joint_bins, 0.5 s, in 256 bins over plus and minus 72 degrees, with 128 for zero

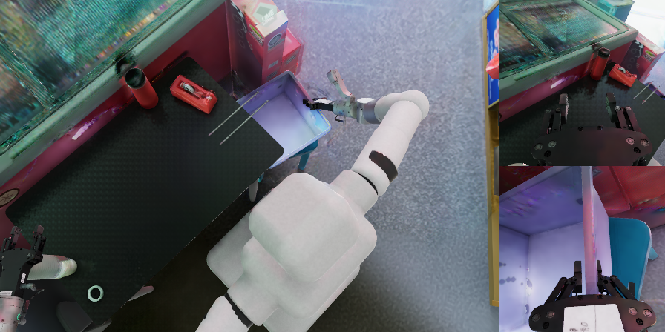R joints 23 63 -98 -55 128 -20 37, 339 -479 -176, 78 22 -59, -14 -85 -51, 13. L joints -44 106 39 -88 -94 26 -58, 428 411 424, 69 -66 -29, -63 -75 20, 47. Camera 48 114 1316, 17 -16 -97, -69 -72 0

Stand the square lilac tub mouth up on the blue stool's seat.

126 126 132 130 126 129 128 0 128 128 128 128 128 128 128 177
